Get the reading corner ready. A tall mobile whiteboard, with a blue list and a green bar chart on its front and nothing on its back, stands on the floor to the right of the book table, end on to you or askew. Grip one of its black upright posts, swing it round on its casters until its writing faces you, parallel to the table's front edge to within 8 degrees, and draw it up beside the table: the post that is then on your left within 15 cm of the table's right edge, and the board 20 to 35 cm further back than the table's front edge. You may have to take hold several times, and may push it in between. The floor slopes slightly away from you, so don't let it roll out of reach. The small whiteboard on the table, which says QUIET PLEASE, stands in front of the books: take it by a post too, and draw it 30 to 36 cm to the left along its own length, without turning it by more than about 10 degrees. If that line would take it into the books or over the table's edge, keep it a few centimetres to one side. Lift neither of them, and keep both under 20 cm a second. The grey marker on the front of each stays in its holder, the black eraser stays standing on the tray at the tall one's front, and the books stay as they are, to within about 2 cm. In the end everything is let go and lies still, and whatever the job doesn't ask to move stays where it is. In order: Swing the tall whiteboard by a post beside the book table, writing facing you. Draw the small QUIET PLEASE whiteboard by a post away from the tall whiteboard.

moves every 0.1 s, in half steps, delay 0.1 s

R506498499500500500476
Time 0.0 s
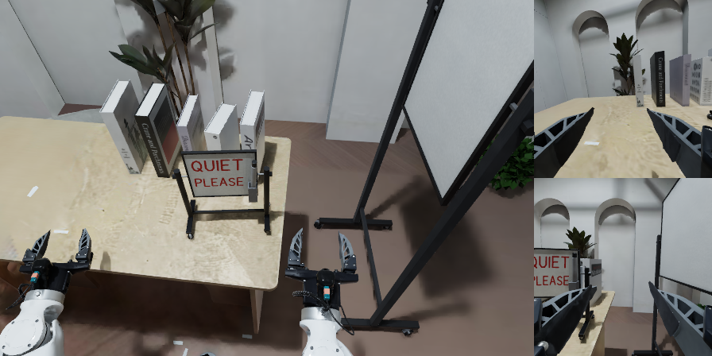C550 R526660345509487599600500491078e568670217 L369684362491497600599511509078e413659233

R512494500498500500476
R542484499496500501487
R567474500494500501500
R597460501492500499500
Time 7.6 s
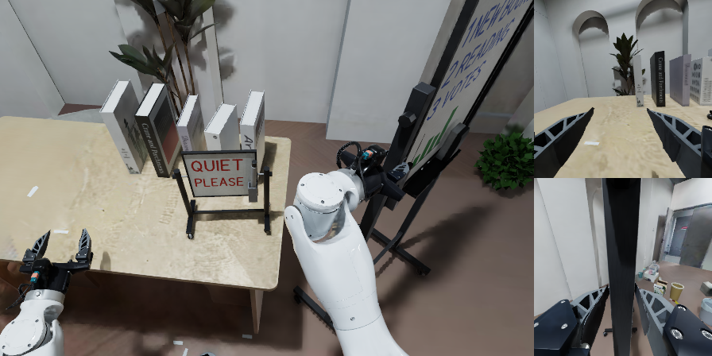C550 R567628371576518563564500423042e545656265 L369684362491497600599511509078e413659233

R473494470500454498500e536552430
R487494466502438498500e581554412
R501494465502426500500
R524492470502426498500
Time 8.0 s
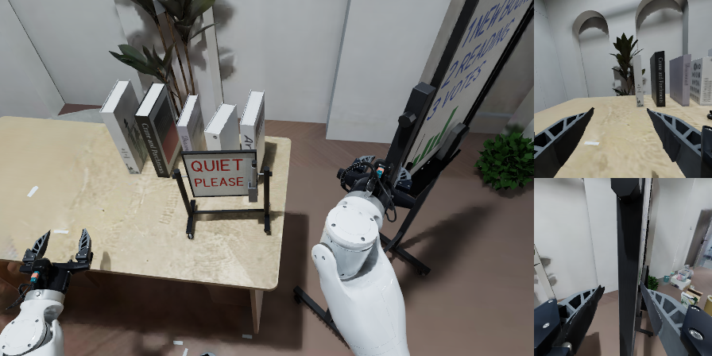C550 R561628367545519587589501454053e556663253 L369684362491497600599511509078e413659233

R533492479501426496500
R539494488501424494491e702430418
R543496493501426494491e685400429
R546502499501428492495
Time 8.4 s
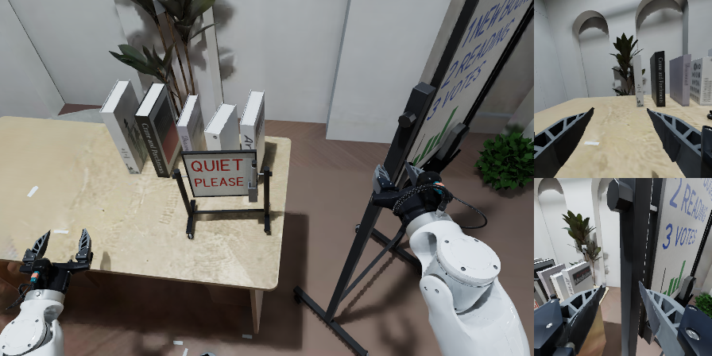C550 R562626364488517598599502512047e591657237 L369684362491497600599511509078e413659233

R541508506499434494500
R535504505497458494500
R533506507497466496500
R511506506500454498500
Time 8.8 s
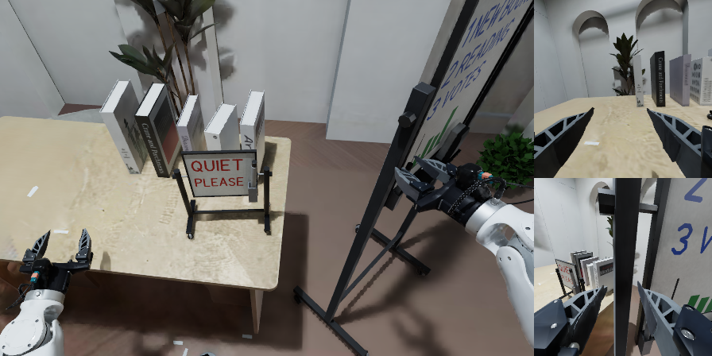C550 R568626364449517584586500552045e609641235 L369684362491497600599511509078e413659233

R520508509498470498500
R513504508498488498500
R502504502
hold
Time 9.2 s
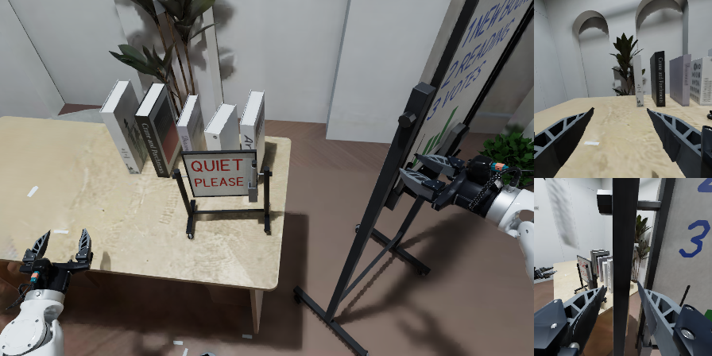C550 R570627365435518574575499567045e611636241 L369684362491497600599511509078e413659233

R498504498
R498504498
R498504500
R498502500
hold
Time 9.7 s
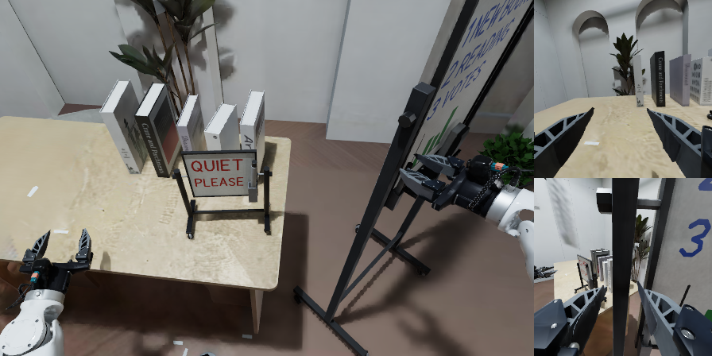C550 R570627365434518573574499567045e611635241 L369684362491497600599511509078e413659233

hold
R496500503
R493502505
R482506515500498502500
R474508526
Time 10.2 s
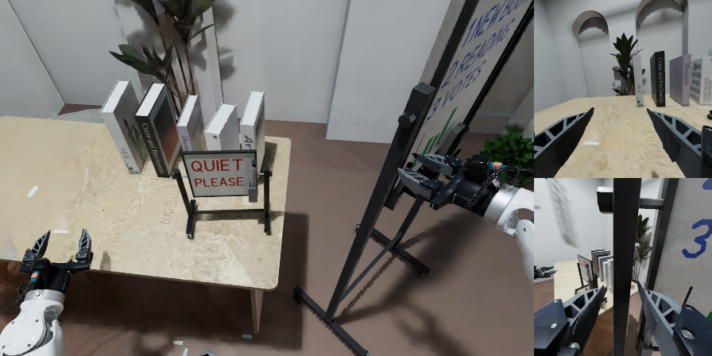C550 R569627366434518573574499567045e610636242 L369684362491497600599511509078e413659233

R470508527
R474506526
R485504519498500500460
R491502509498500500460
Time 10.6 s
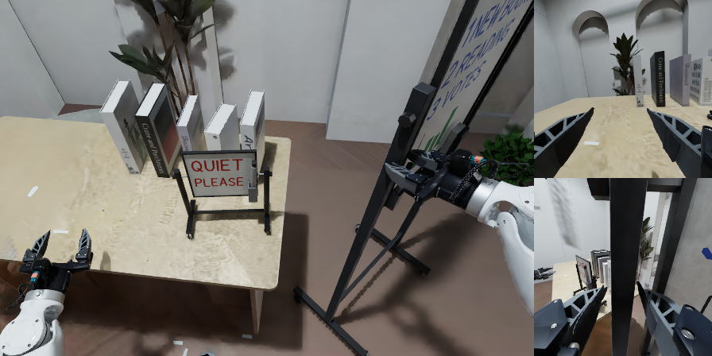C550 R564628371433518573574500568038e608637247 L369684362491497600599511509078e413659233

R496500503500500500469
R498500500500500500470
R498502500500500500470
hold
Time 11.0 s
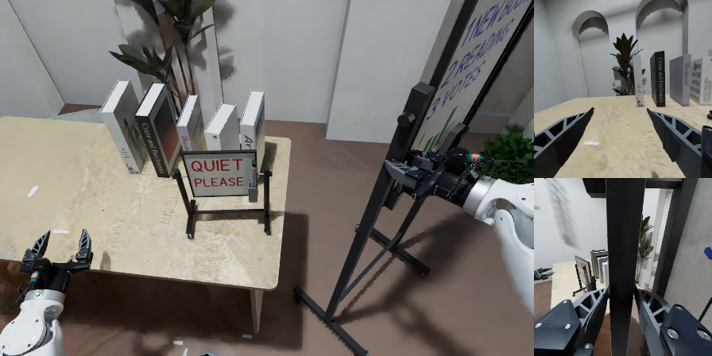C550 R563629372433518573574500568030e607637248 L369684362491497600599511509078e413659233

hold
R496500501
R492500501500504500490
R486502502500508500490
R478500501500512500490
R472500504500514500490
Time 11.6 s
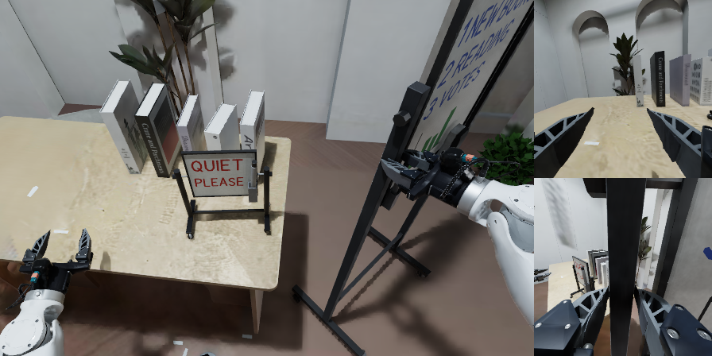C550 R561629372437518575576500564030e606639247 L369684362491497600599511509078e413659233

R464500506500518502490
R457500509500522502490
R453500511500522500490
R449500512500522500490
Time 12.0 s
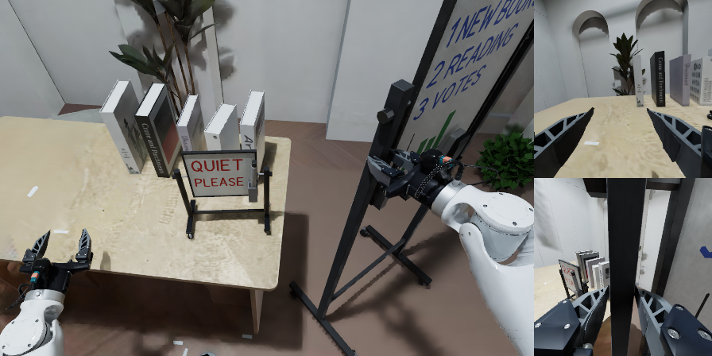C550 R554629374448518584585500552031e602644247 L369684362491497600599511509078e413659233

R452500516500524500490
R452500516500522502490
R454500519500522502490
R457502521500522502490
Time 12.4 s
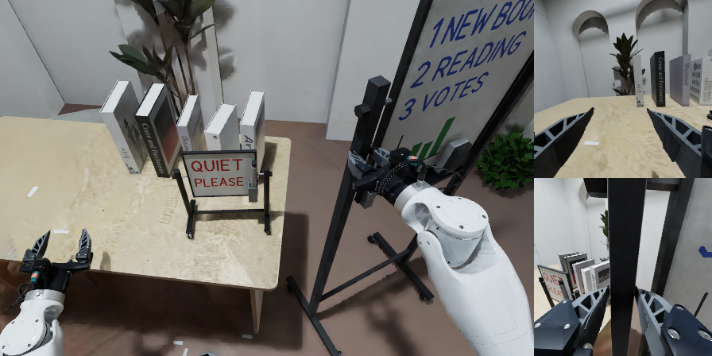C550 R545629378464517592593500537031e592651251 L369684362491497600599511509078e413659233

R457502525500522500490
R460502527498520500490
R464502530498520500490
R468502531498520500490
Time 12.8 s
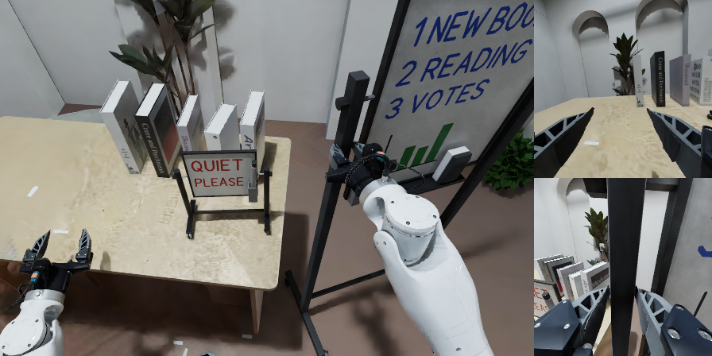C550 R538629383479517596598500521031e580655257 L369684362491497600599511509078e413659233

R473502533500520502490
R477502534500520502490e451494534
R482502537498522500490e451488536
R486502539498522500490
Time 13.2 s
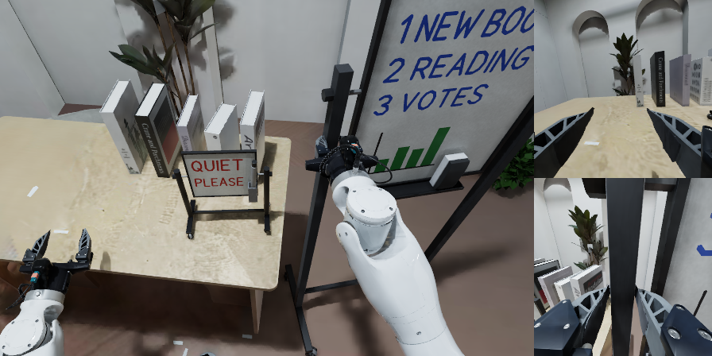C550 R532629390494517598600500506031e569655263 L369684362491497600599511509078e413659233

R490502540500522500490
R494502539500522500490
R498502539500522500490
R502502538500522500490
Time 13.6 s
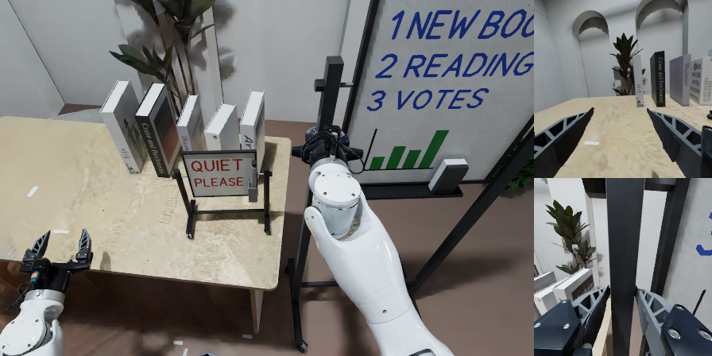C550 R530629398509517598600500491032e558652270 L369684362491497600599511509078e413659233

R505502534498518500490
R508502527498516500490
R509502519500512500490
R508502513500508500490
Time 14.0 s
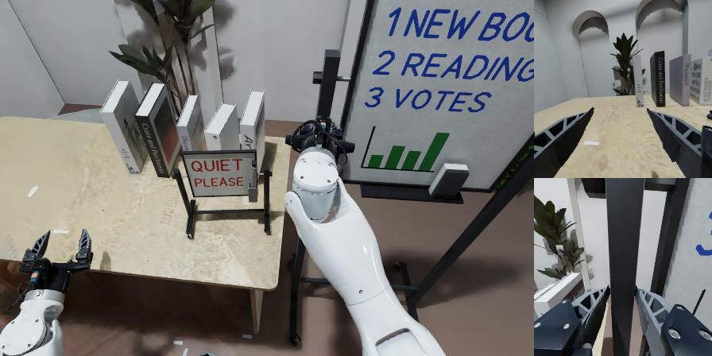C550 R530629404521517596598500479032e551647275 L369684362491497600599511509078e413659233

R509502509
R509502505
R509502503
R509500503
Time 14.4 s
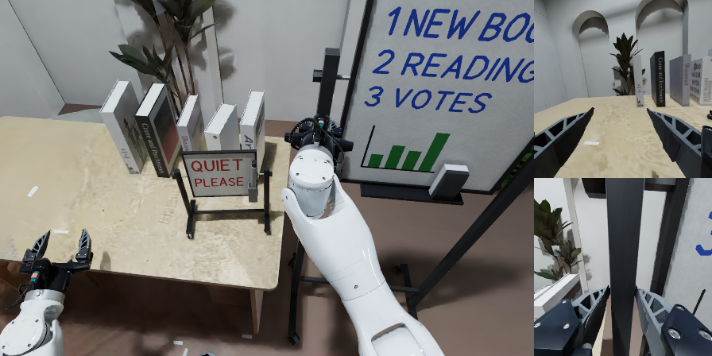C550 R530629405523517596597500477032e549646276 L369684362491497600599511509078e413659233

R509500503
R506502501
hold
hold
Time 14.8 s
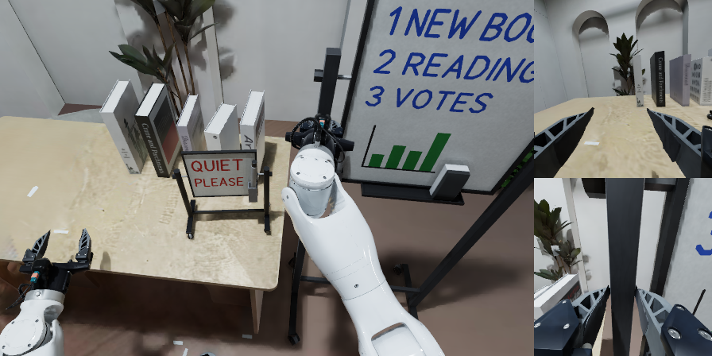C550 R531629405523517596597500477032e549646276 L369684362491497600599511509078e413659233

hold
R502500500500502500514 L506500501500500500472
R502500500500502500514 L514500502500500500472
R499498496500502500511 L547506503498502498484
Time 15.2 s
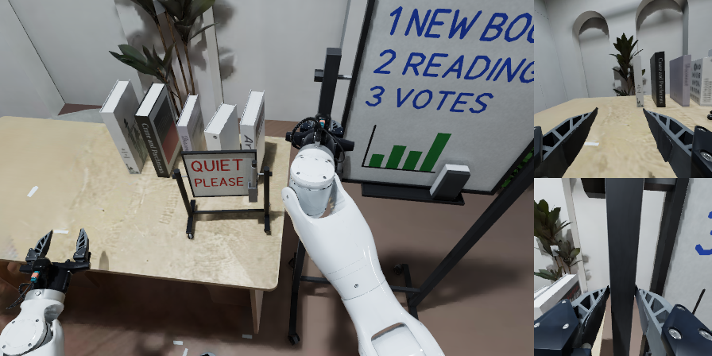C550 R532629405524517596597500476037e549646276 L369683362491497600599511509060e413659233

R493496491 L576510504495504497500
R485492468 L608510507493508497500
R482494446 L625508509493508497500
R474488427 L637508511493508497500
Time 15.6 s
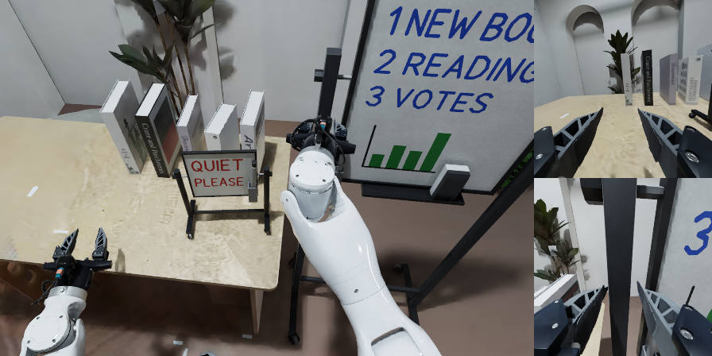C550 R531628401525518595597500475044e549648274 L385685364494501600599510506051e417661228

R472486413 L639510511493508497500
R472484421 L637508511493508495500
R475488433 L635508509493508495500
R483492458 L635508509495508497500
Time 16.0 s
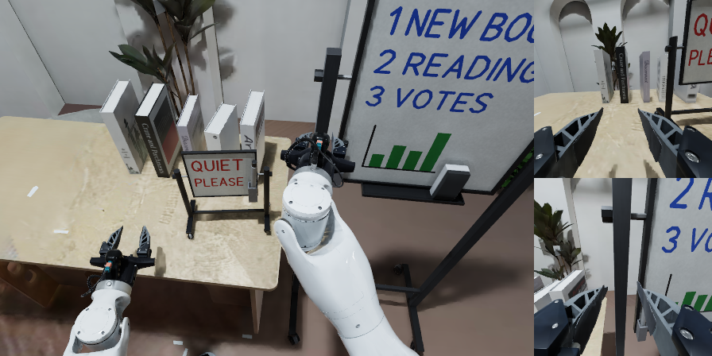C550 R528626386525517595597500474044e548655267 L413687366499507600600508501051e425665225

R484496478 L637506511495508495500
R491498491 L638504513493506495500
R491500495 L638502515495506495500
R493500497 L640502513495508495500
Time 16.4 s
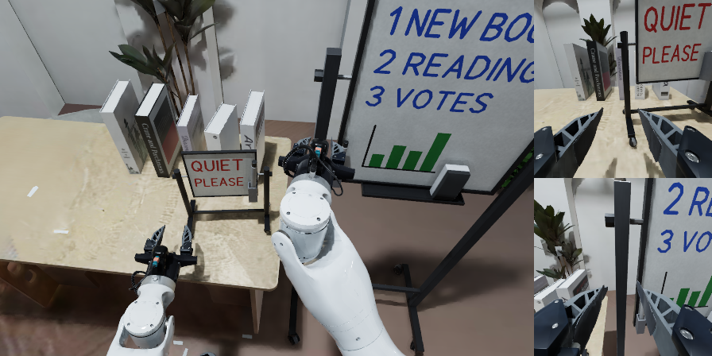C550 R527625382525517595597500475044e548657264 L440689368503512599600506496051e434668226

R493502497e511498504 L638504513493508495500
R493502497e511496504 L636502513495508495500
R494496499 L636504513495508495500
R496496501 L631508512493506495500
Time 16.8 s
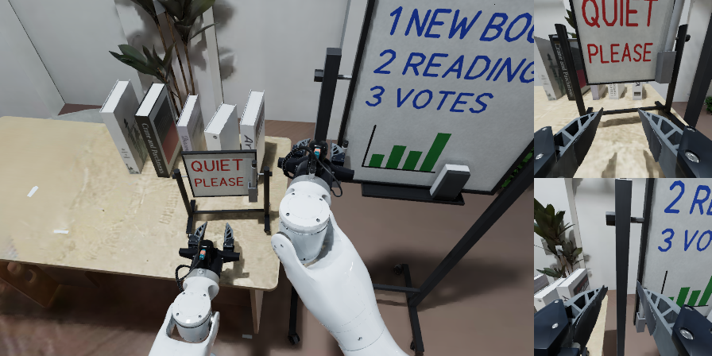C550 R526625381525518595597500475044e549657265 L467691370509516598600503491051e444670230

R496498501 L627506513493506495500
L603502510495506497500
L580502508498504498500
L547502505
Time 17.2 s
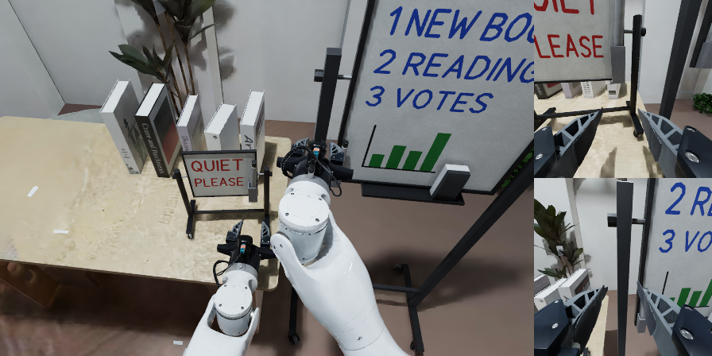C550 R526625381524517595597500475044e549657265 L489692372513520597599501487051e453671235

L527500502498502498500
Re511496504 L507500503
Re511496504 L502498502
hold
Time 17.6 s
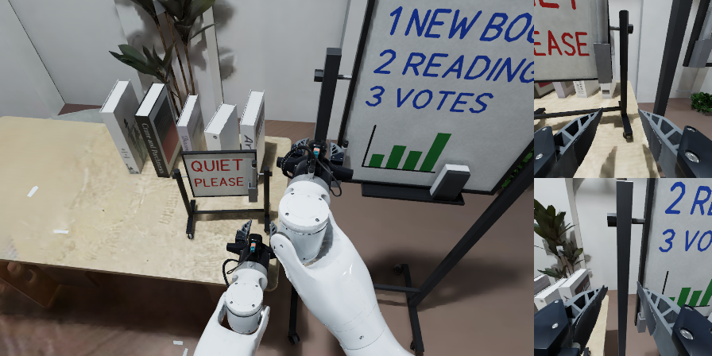C550 R526625381524517595597500475044e550656265 L494693373514521597599500486051e456671237

hold
hold
hold
L503500506
L504500510
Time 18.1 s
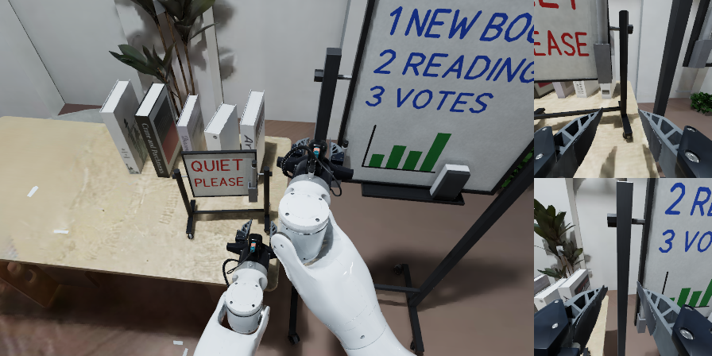C550 R526625381524517595597500475044e550656265 L494693373514521597599500486051e456671237

L509504529
L511508545
L511508557
L510510561
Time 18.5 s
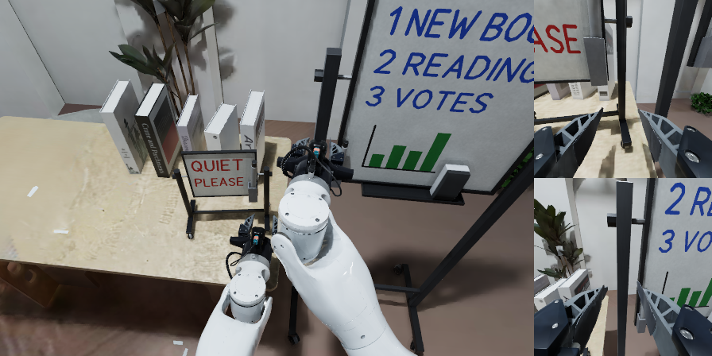C550 R526625381524517595597500475044e550656265 L496694379514521597599500486051e458671243

L509510557
L508510551
L504508540
L503506530
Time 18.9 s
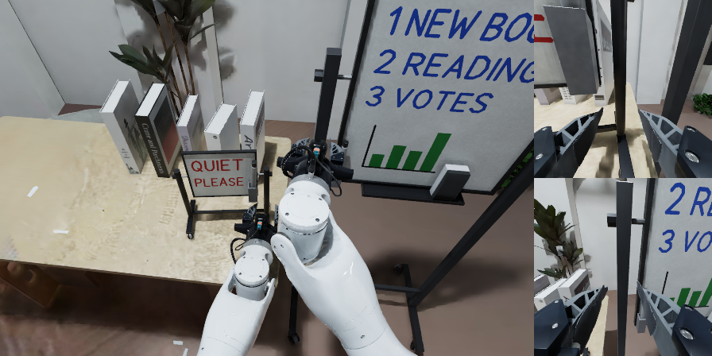C550 R526625381524517595597500475044e550656265 L498696390514521597599500486051e461669254

L501504518500500500460
L502502510500500500460
L501500504502500500463
L500500502502500500482
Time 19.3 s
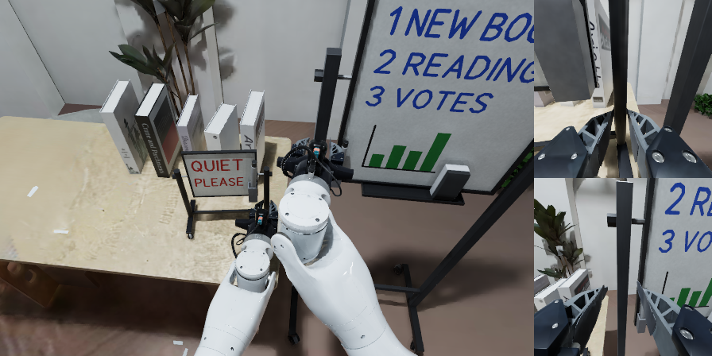C550 R526625381524517595597500475044e550656265 L498697393514521597599500486017e462668258

L500500500500500500485
L500498500500500500485
L500500500500500500485
hold
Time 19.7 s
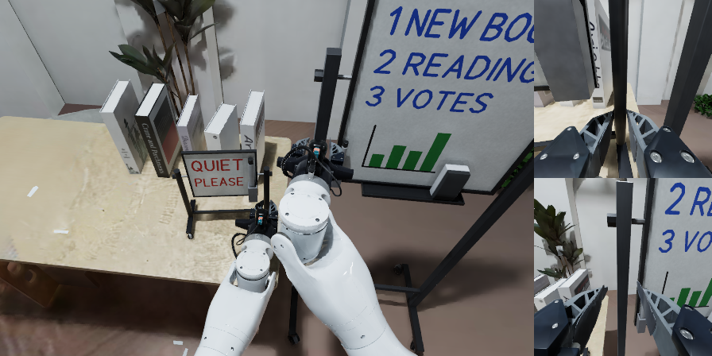C550 R526625381524517595597500475044e550656265 L498697393514520597599500486016e462668258

L496500501
L494500501
L482500499
L467500499
L447500500
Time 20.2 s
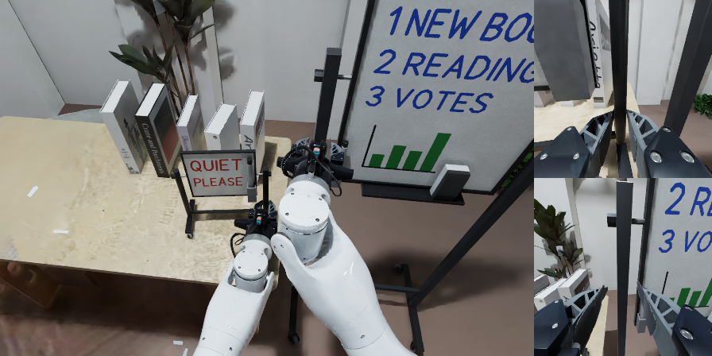C550 R526625381524517595597500475044e550656265 L497697393515520597599500485016e461668257

L437500500
L429500499
L429500497
L427500497
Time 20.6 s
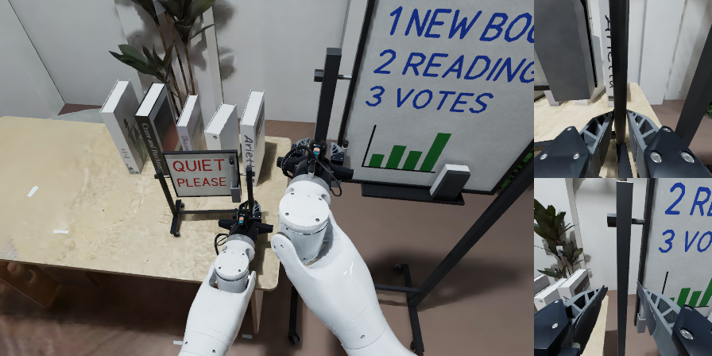C550 R526625381524517595597500475044e550656265 L485697393515520597599499485016e455669255

L425500498
L425500498
L427500497
L427500499
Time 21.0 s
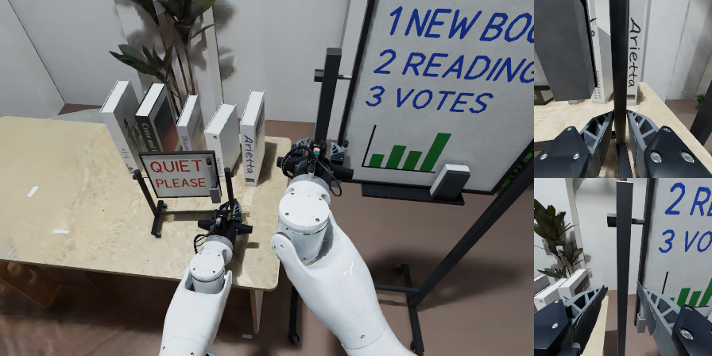C550 R526625381524517595597500475044e550656265 L471697393515520597599499485016e448669253

L427500499
L427500497
L427500497
L427500497
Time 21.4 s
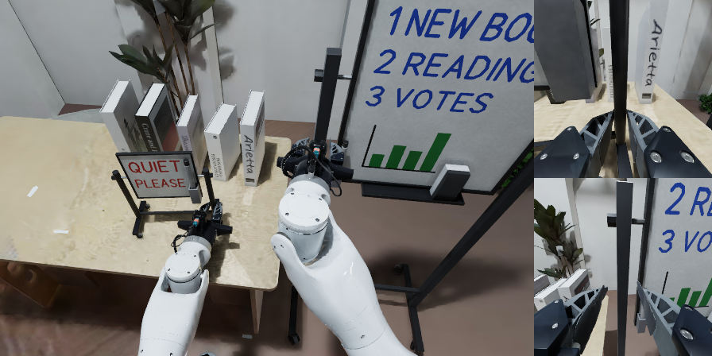C550 R526625381524517595597500475044e550656265 L458697393515520597599499485016e441669252

L427500497
L427500497
L427500497
L425500498
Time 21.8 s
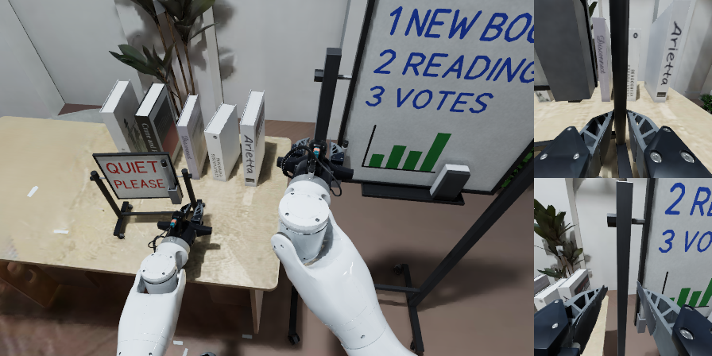C550 R526625381524517595597500475044e550656265 L444697392515520597599499485016e435667252

L425500498
L425500498
L427500497
L429500497
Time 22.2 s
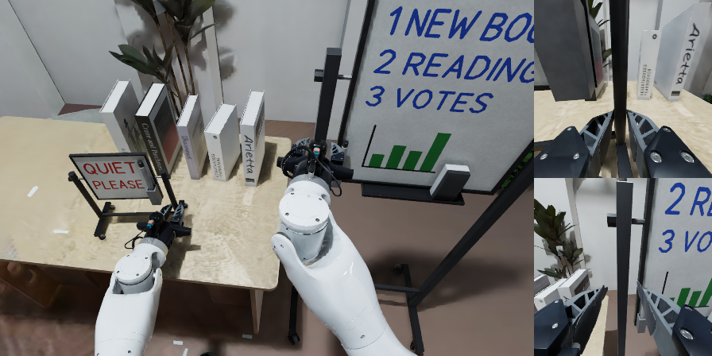C550 R526625381524517595597500475044e550656265 L430697392515520597599499485016e429666252

L431500499
L443500499
L455500499
L474500500
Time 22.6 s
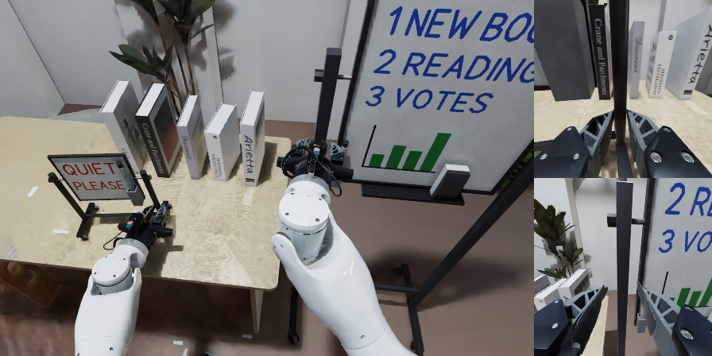C550 R526625381524517595597500475044e550656265 L418697391515520597599499485016e425664253

L484500500
L492500501
L496500501
hold
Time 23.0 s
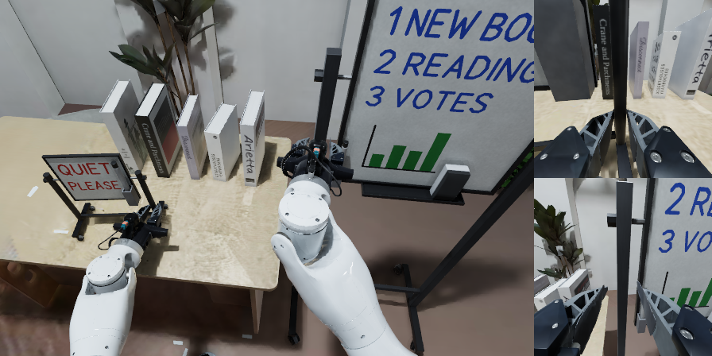C550 R526625381524517595597500475044e550656265 L416697391514520597599500485016e424663254

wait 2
L498500500500500500535
L498500500500500500535
L497498494500500500527
L498496490500500500508
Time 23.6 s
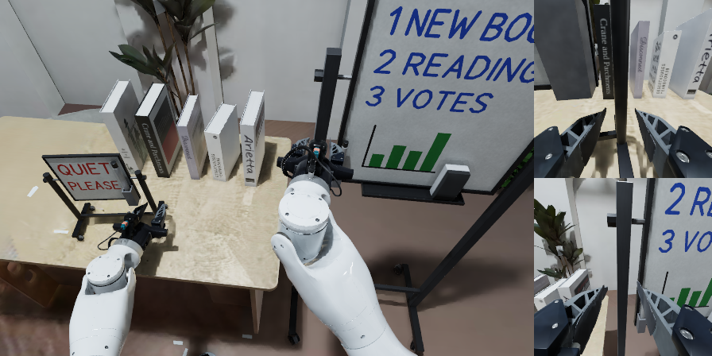C550 R526625381524517595597500475044e550656265 L416696391514520597599500486045e423663253

L495496470
L493494453
L489490431
L487486419
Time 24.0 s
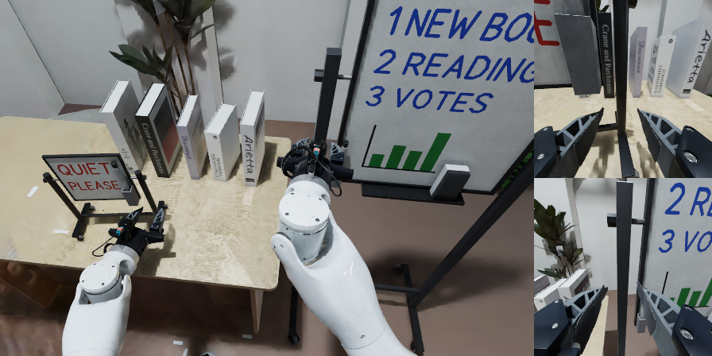C550 R526625381524517595597500475044e550656265 L415695384514520597599499485050e422664246

L489488427
L490492439
L496496460
L499500478
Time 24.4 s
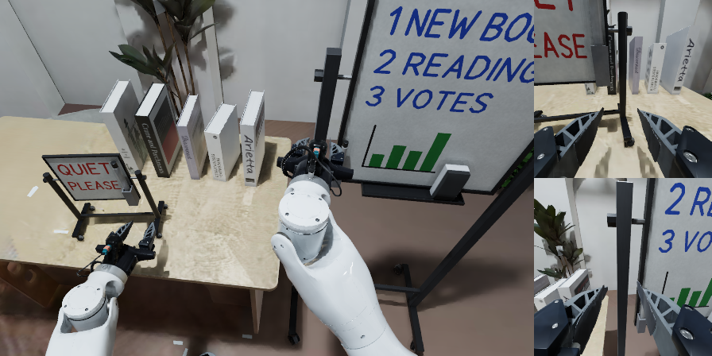C550 R526625381524517595597500475044e550656265 L412692371514520597599500486050e420663233

L503500491
L501502496
L502504498
hold
